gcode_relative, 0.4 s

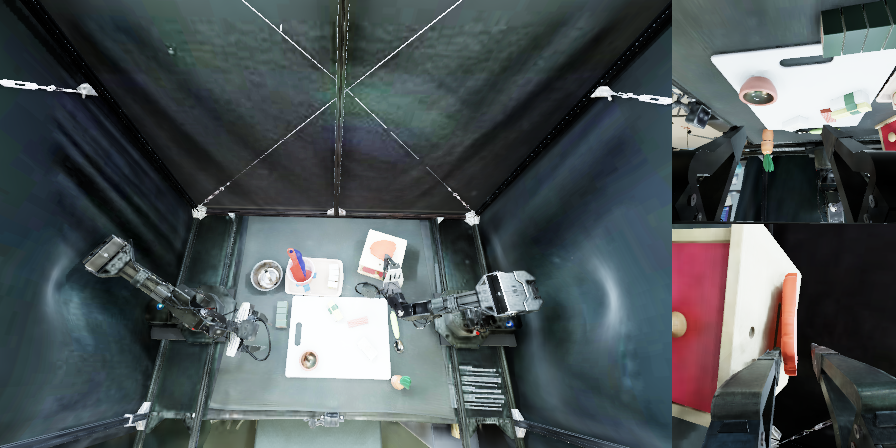R 184 -184 139, 93 17 -34, 34 5 94, 22. L -82 216 145, -12 -70 -70, 99 -17 0, 62. Camera -169 8 1127, 44 -1 -90, 2 -100 2

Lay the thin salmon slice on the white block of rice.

T1 G91 G1 X-43.6 Y10.2 Z3.9 A-2.2 B10.3 C0.2 S46.0
T2 G91 G1 X0.0 Y0.0 Z0.0 A0.0 B0.0 C0.0 S62.4
